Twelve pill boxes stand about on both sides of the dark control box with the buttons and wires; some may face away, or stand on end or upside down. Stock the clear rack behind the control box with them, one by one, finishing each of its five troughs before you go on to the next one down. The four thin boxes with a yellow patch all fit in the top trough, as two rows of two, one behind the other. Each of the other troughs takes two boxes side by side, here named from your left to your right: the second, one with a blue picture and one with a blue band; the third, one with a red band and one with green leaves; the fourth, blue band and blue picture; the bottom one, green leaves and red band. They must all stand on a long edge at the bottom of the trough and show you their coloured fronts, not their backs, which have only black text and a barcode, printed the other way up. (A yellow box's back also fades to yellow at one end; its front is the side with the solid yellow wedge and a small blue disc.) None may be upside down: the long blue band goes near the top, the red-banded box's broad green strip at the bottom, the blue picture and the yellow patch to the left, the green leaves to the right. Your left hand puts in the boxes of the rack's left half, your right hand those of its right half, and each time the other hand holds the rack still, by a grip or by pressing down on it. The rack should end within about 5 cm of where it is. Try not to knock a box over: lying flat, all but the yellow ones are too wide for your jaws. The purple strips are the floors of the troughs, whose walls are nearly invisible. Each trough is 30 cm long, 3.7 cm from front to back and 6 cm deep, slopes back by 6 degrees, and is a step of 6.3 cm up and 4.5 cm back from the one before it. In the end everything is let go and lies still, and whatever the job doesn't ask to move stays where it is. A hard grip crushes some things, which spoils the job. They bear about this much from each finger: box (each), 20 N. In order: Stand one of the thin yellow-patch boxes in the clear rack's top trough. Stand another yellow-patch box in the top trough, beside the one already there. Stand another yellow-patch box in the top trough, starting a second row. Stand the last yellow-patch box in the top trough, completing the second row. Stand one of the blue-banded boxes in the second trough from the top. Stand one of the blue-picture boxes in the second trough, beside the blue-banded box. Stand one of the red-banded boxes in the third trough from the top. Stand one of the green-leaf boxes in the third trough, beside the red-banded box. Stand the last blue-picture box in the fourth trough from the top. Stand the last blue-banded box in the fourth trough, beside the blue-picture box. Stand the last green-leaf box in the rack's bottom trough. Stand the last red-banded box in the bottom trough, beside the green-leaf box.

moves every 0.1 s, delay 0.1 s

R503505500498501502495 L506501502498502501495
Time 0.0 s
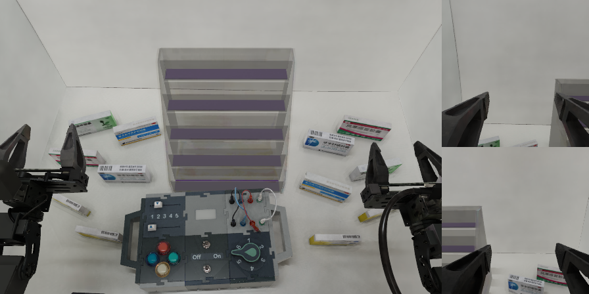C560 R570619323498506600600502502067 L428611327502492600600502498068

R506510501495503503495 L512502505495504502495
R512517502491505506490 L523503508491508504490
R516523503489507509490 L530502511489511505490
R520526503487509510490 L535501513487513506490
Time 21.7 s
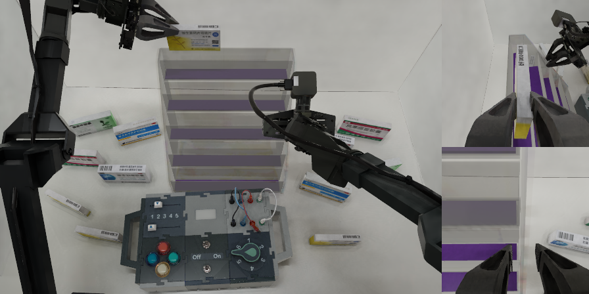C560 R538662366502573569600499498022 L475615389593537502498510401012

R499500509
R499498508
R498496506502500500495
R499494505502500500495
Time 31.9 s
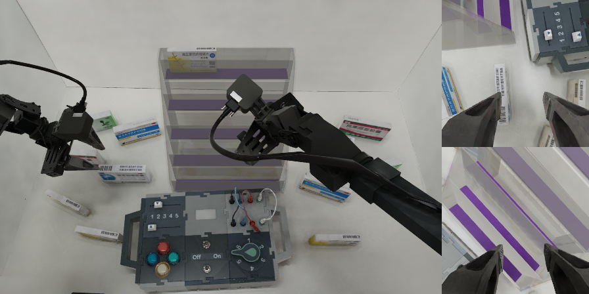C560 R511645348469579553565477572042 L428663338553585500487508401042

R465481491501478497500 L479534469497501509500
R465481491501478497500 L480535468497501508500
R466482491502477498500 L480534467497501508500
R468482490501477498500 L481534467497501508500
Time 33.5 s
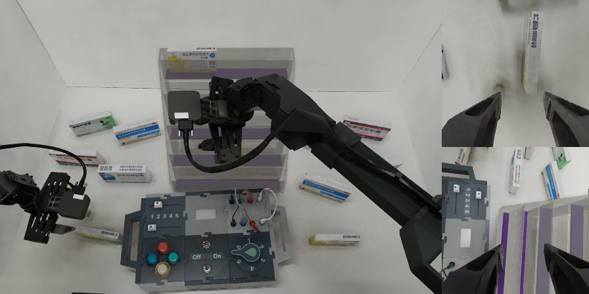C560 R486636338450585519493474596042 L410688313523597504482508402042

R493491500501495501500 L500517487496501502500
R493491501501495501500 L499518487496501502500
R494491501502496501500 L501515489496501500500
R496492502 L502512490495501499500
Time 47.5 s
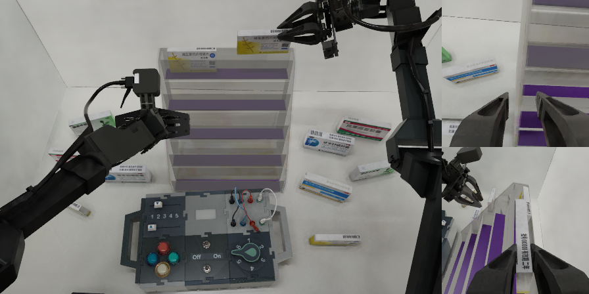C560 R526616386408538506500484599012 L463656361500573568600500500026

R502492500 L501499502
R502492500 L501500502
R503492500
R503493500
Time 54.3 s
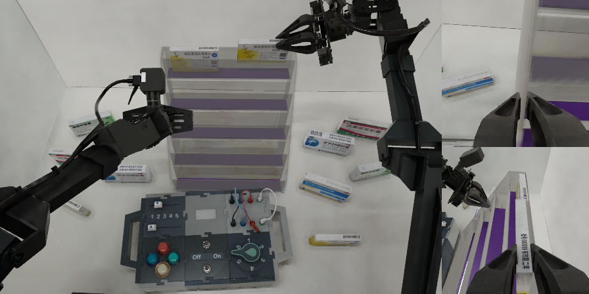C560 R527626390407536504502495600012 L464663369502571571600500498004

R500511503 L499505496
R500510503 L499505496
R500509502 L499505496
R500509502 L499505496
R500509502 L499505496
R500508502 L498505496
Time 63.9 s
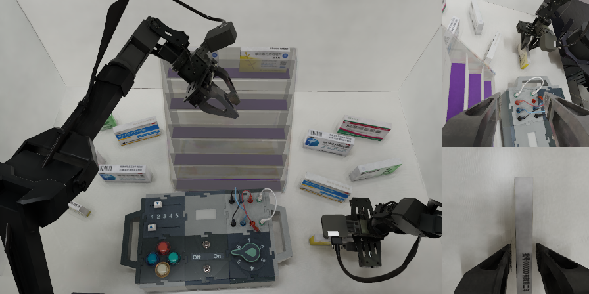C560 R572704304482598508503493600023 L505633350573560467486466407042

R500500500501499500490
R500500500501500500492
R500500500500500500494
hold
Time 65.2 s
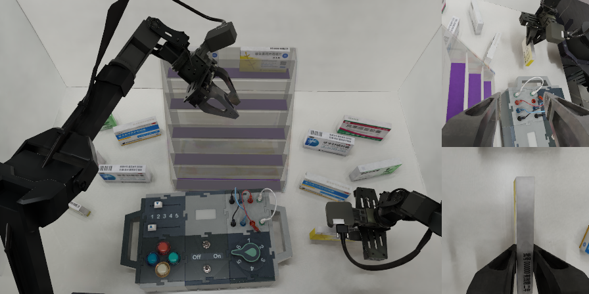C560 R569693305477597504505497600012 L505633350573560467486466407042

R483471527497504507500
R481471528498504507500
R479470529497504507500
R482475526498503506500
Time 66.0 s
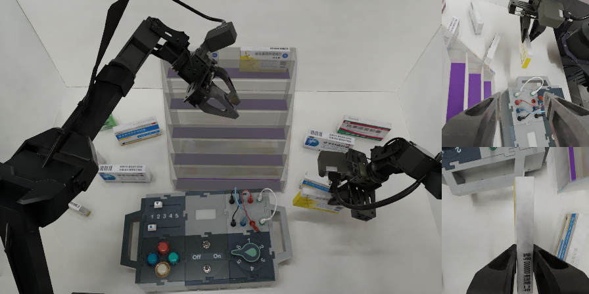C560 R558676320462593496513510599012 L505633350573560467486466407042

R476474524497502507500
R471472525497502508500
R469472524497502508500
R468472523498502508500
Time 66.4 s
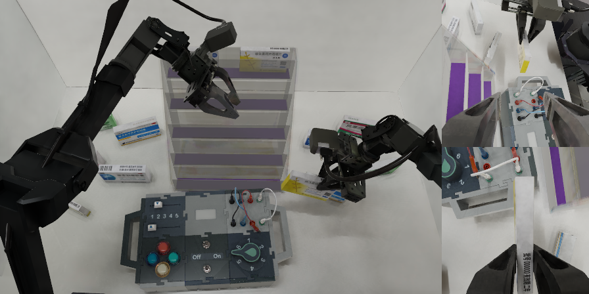C560 R550669326456589491514516598012 L505633350573560467486466407042

R468472522498502508500
R467472522498502508500
R467472521497502508500
R466471520497501508500
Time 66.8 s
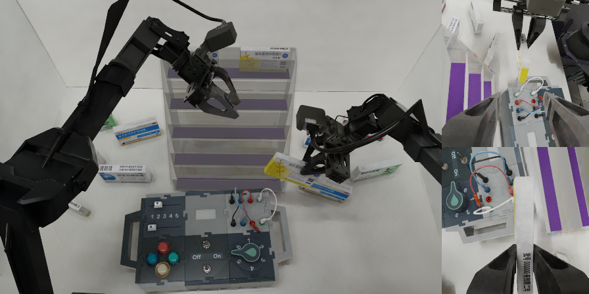C560 R540661332448585488515523596012 L505633350573560467486466407042

R467471519498501508500
R477478515500501506500
R480479514500501505500
R481479513500501505500
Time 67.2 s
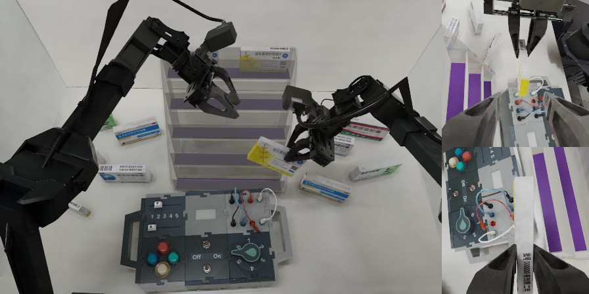C560 R531655336443581485515529595012 L505633350573560467486466407042

R479479512500501505500
R482482511501500505500
R485484510501500504500
R488485509501501504500
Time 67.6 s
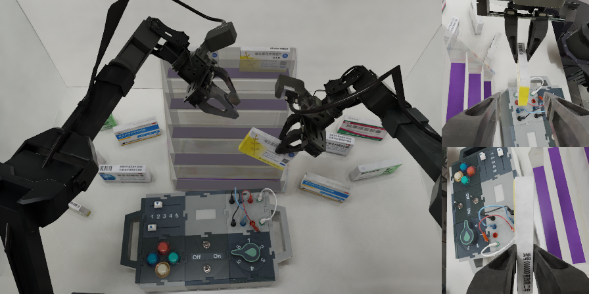C560 R526652339440578483514531594012 L505633350573560467486466407042

R488485508501501504500
R489486508501501504500
R489485508502500503500
R489485507502500503500
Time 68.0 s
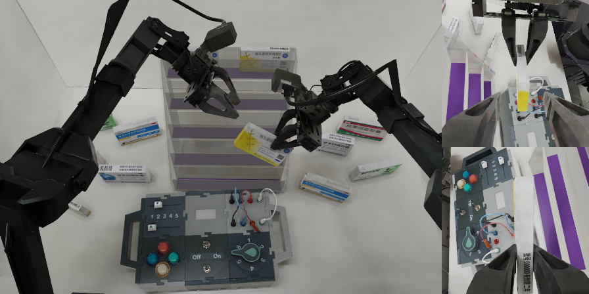C560 R524650340438576482514533593012 L505633350573560467486466407042

R490486507502500503500
R491487506502500503500
R494489505502500503500
R495490505502501502500
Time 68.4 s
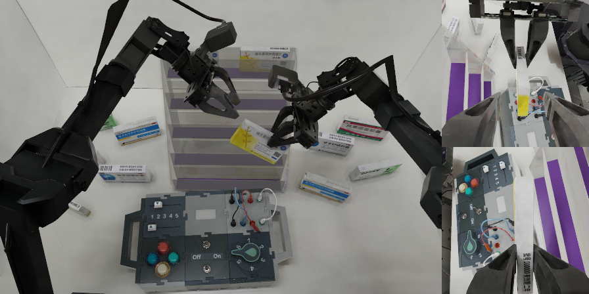C560 R522649341437576482514534593012 L505633350573560467486466407043

R496490505503501502500
R496490505503500502500
R496490504503500502500
R497492503
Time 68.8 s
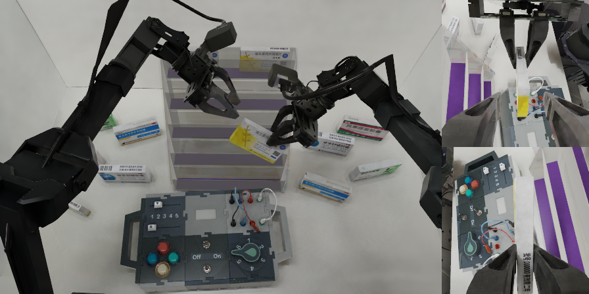C560 R522648342437575482514534593012 L505633350573560467486466407043

R498494502
R499494501
R499496501
R499497500
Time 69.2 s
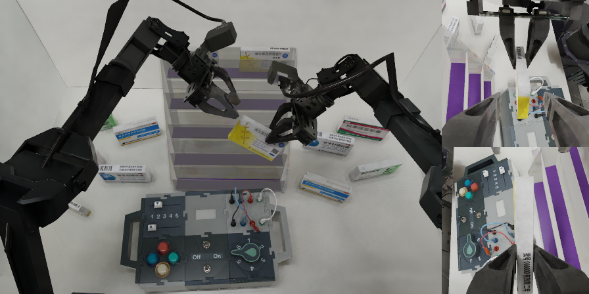C560 R521647342436575483514533593012 L505633350573560467486466407043

R500497500
hold
hold
hold
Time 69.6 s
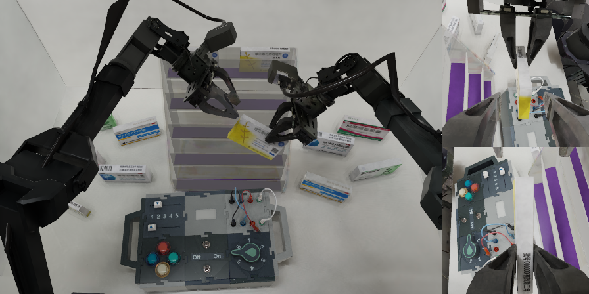C560 R521646342436575483513533594012 L505633350573560467486466407043

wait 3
L504503497500499500495
L508505494499497500495
L513508491499497500490
L517509489499498500492
L519511489499500500492
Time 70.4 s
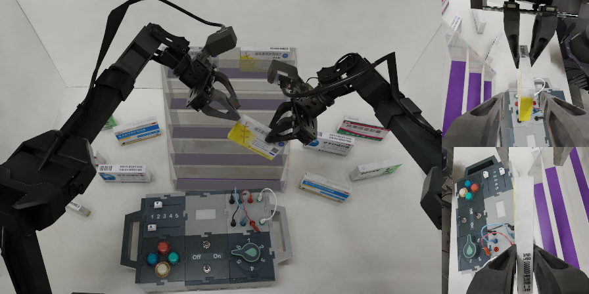C560 R521646342436575483513533594012 L506635349574560469490465407034

L518510490500500500495
L514507493
L511506494
L508502495
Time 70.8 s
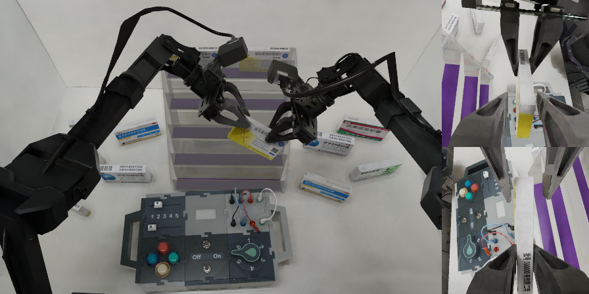C560 R521646342436575483513533594012 L511639347574560470491464407028

L506501496
L504499497501501500495
L504499497501501500495
L503499497501502500490
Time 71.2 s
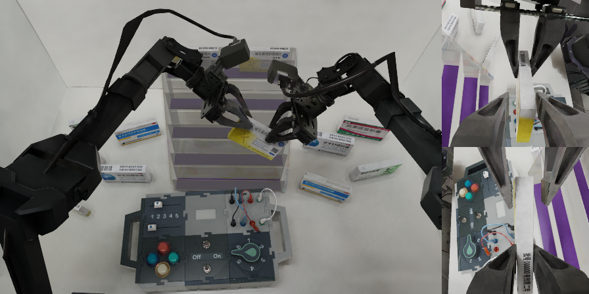C560 R521646342436575483513533594012 L511639347574560470491464407025

L503500497500502500490
L503500498500501500490
L502500500501500500492
L501500500501500500495
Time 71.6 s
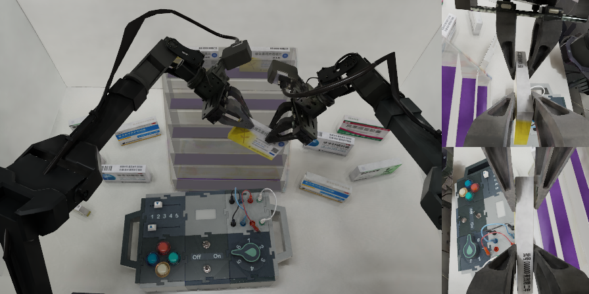C560 R521646342436575483513533594012 L512639346574560469490464407013

hold
hold
hold
R500500500500500500516 L501500500500500499505
R500500500500500500516
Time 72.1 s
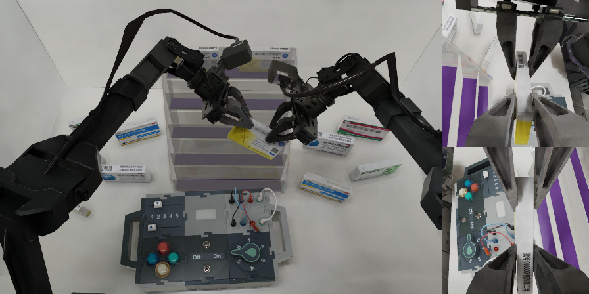C560 R521646342436575483514532594014 L512639346574560470490465407012

R507492501500500500511 L497505498
R513485503 L492508498
R517482505500504499500 L488508501500500500500
R519484507501508498500 L485505505501500499500
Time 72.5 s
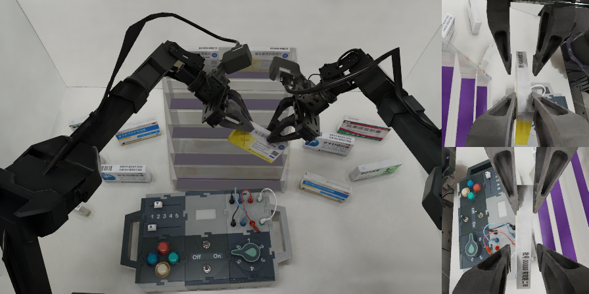C560 R522643342436575483513532594026 L512641345574560469488466407012

R515491507502514496500 L479498515502499497500
R511497507503518495500 L475491522503498496500
R509503506504520494500 L474487527503498495500
R508507506504521494500 L476485528504498495500
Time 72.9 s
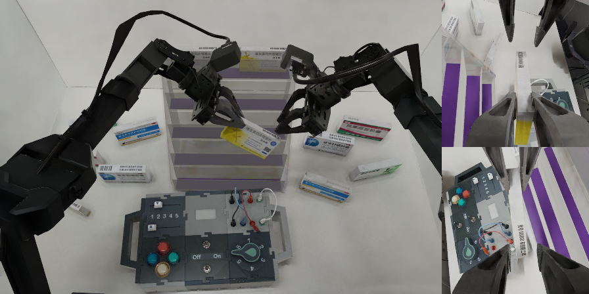C560 R526639345437578496530528591026 L507639348575559470487469406012

R507509507503521494500 L478488529503498495500
R505510506503521494500 L478489529502497494500
R505512507503520493500 L478489529502497493500
R505513507504520493500 L477487530502497493500
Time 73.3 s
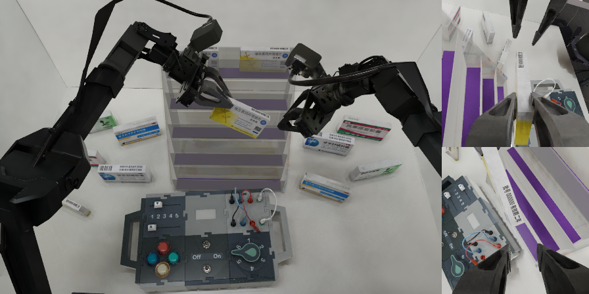C560 R528640348443581514552522583026 L502634355579555474486475404012

R505513508504520494500 L478487530502498492500
R506514508504520494500 L477489529502498492500
R507515508505520494500 L476490529502497491500
R507515507505520495500 L476489529502497491500
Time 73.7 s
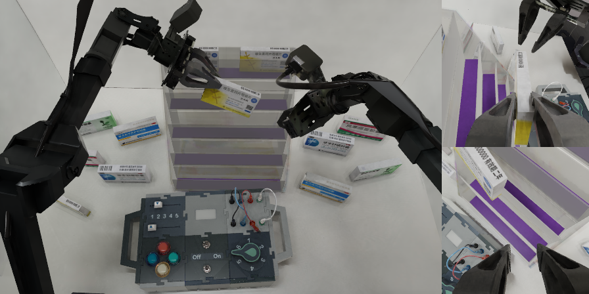C560 R530643351456583533575514565026 L496627364585548477485480403012

R507515508505520495500 L475488528502496491500
R508515508505520495500 L474487527503496491500
R508515508506520495500 L474486526503496491500
R509516509507519495500 L474486525503496491500
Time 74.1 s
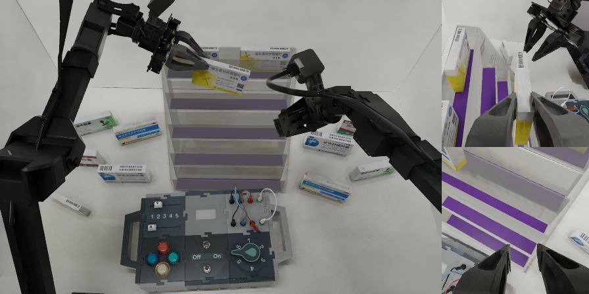C560 R532646355470582548590507543026 L490622372590539481486485402012

R509516509507518495500 L474485525503495491500
R509516509507517496500 L474485524503495491500
R506514506505511496500 L479491518502496494500
R505515505504508496500 L481494517502496495500
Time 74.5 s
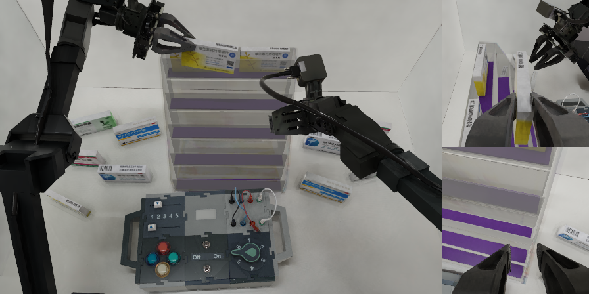C560 R535648358485578560598503519026 L483616379594531487489492401012

R505517504503508496500 L482495517502495495500
R505517504503508497500 L482496517502495495500
R503516503502505497500 L484498515501496496500
R503515503501504496500 L485501515502496497500
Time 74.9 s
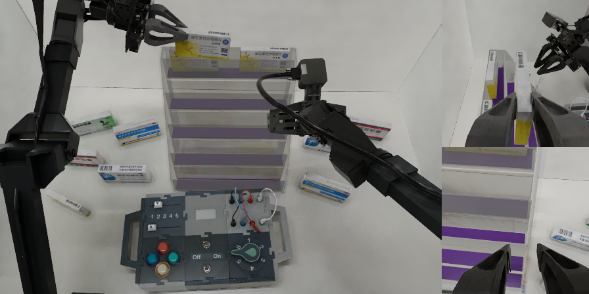C560 R537649360493575565600502508026 L481613383596526490491496400012

R502515502500503497500 L487504513502496497500
R501515501500503497500 L488505513502496497500
R501515501500503497500 L487505513502497498500
R502515501500503497500 L487507513501497498500
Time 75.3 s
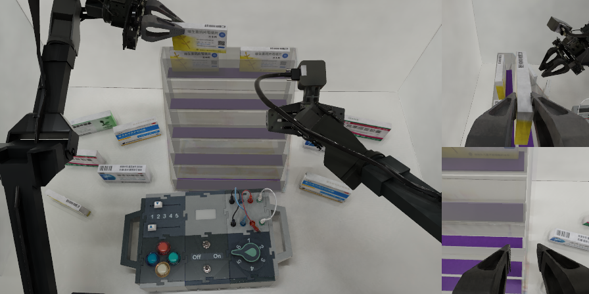C560 R537651361498573568600502501026 L479612386597523494494501400012

R502515501500503497500 L487506513501497498500
R502513500499501497500 L489505510501497498500
R501513498499499497500 L490505508
R501512498498499497500 L491504506
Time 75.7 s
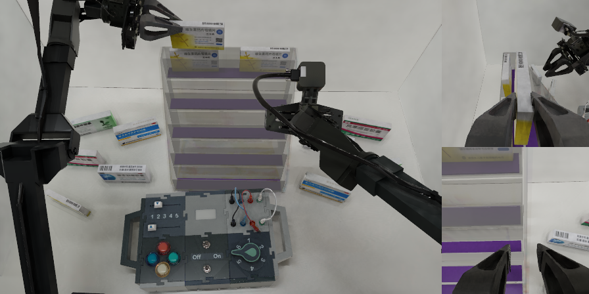C560 R538651362501572570600502497026 L477613388598522496495503400012

R500511498498499497500 L491504505
R500511498498499498500 L491505505
R500508499 L491504505
R500505499 L492503504
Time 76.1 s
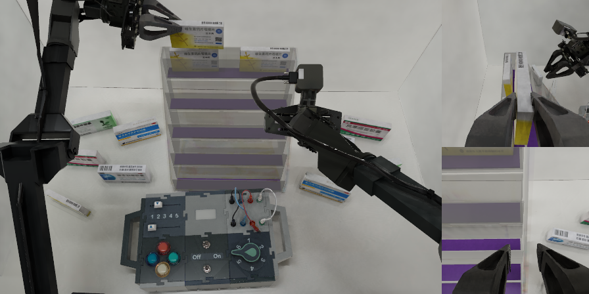C560 R538653362502573569600500497026 L477613389598521496496503400012

R500503500 L495502502
hold
hold
hold
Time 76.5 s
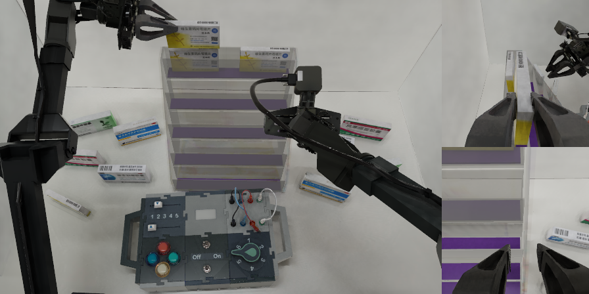C560 R538654362502573568600500497026 L475614390598521497497503400012

hold
R502504503
R504509506501500500500
R505514511
R506514513
R507510511
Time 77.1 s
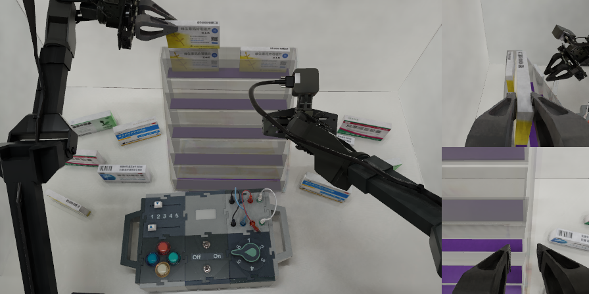C560 R537658363501573569600500499026 L475614390598521497497503400012

R506506511501501500495
R503504511502501500495
R503501512502501501495
R503501512
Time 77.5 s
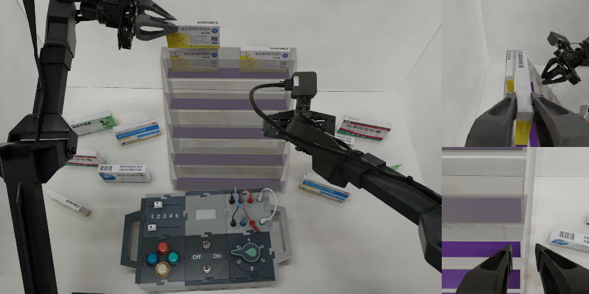C560 R538662365502573568600499498022 L475614390598521497497503400012

R504500512
R504498510
R504496507501502500495
R503494506501502500495
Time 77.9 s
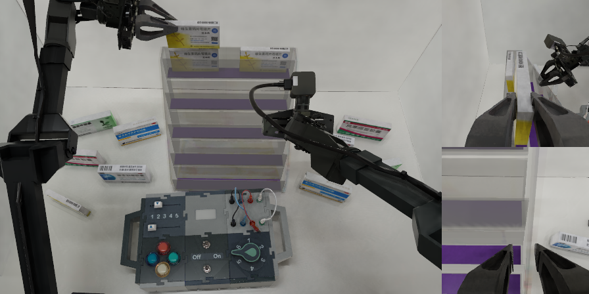C560 R538664367501573568600499499021 L475614390598521497497503400012

R503495505501501500490
R502495505502501501491
R502495505501501501493
R503496504501501500495
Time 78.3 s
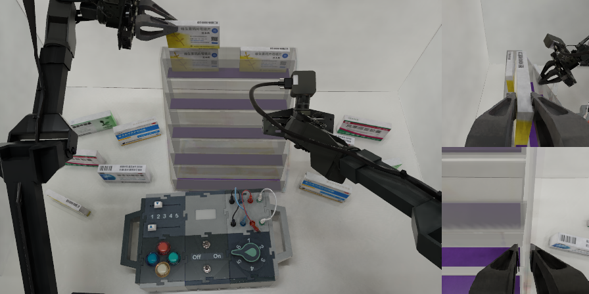C560 R538664368502573569600500498008 L475614390598521497497503400012

R501497503501500500495
R500498501
R500498501
R500498501
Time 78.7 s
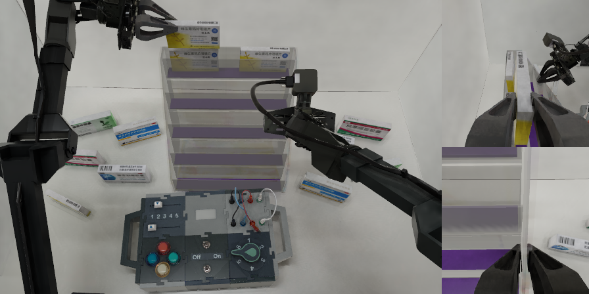C560 R539663368502572569600499497004 L475614390598521497497503400012

R500500500500500500505
R500503499
R500503499
R500503499
R500503498
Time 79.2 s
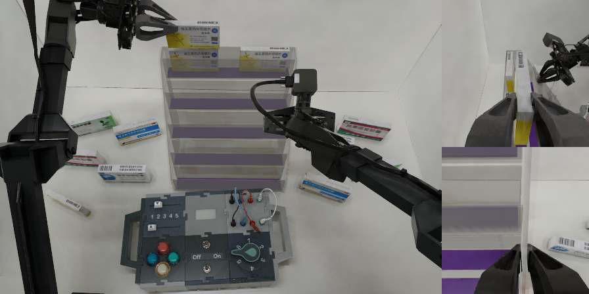C560 R539663369502572569600499498004 L475614390598521497497503400012

R500503498
R500503498
R500503498
R500503498
R500502498
R500502498
R500502498
R500502498 L500505502498500500500
R500502498 L500510503496499499500
R500502498 L500516503496500499500
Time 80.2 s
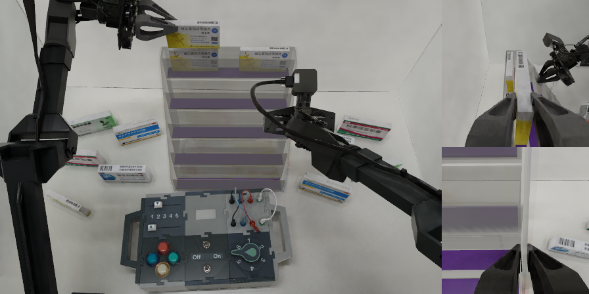C560 R539663369502572569600499498004 L475614390598521497497502400012

R500502498 L500518502496500499500
R500502498 L500519501497500500500
R501502499 L500521501496500500500
R500502499 L500519501497500500500
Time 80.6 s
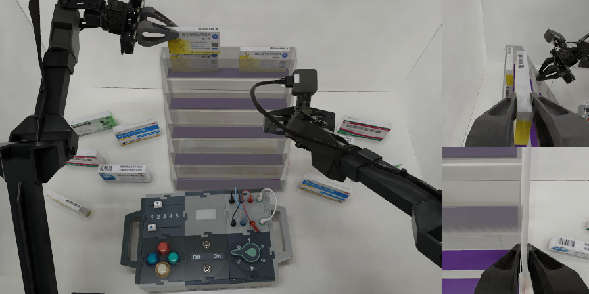C560 R539663369502572570600499498004 L475619390598520497497498400012

R500502499 L500517500
R500502499 L500512500498500500500
R500502499 L500511500
R500502499 L500510500498500500500
